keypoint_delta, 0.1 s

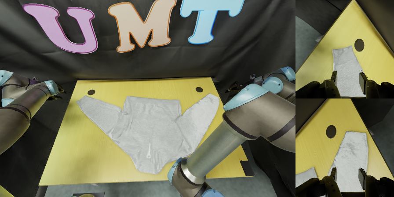R 560 732 603, -45 85 27, 77 53 -37, 44. L -562 731 586, 38 85 36, 67 -52 53, 44. Camera 901, 1 79 61, 100 -1 0

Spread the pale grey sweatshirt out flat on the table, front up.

done
